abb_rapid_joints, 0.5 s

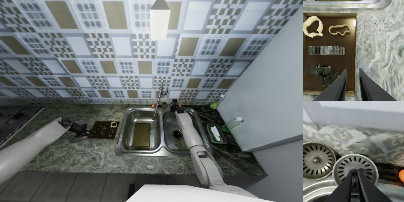R joints -20 -3 5 60 0 -24 8, 778 -174 38, 81 16 -56, 18 -98 -1, 11. L joints -1 72 -23 -77 9 -17 68, 426 559 93, 1 -46 -89, -100 0 -1, 23. Torso joints -100. Base. Camera 156 59 805, 67 0 -74, 1 -100 0
T_ROB_R: MoveAbsJ [-20.0,-2.6,5.4,59.8,-0.3,-23.7,7.9], vmax, fine, tool0;
T_ROB_R: g_MoveTo 11.3;
T_ROB_L: MoveAbsJ [-1.0,72.0,-22.5,-77.0,8.7,-17.3,68.1], vmax, fine, tool0;
T_ROB_L: g_MoveTo 23.0;
Set_torso [-100.0];
Set_base [0.0,0.0,0.0];

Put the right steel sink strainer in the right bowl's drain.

T_ROB_R: MoveAbsJ [-19.8,-2.7,5.2,60.3,-0.2,-23.6,8.0], vmax, fine, tool0;
T_ROB_R: g_MoveTo 0.0;
T_ROB_L: g_MoveTo 23.6;
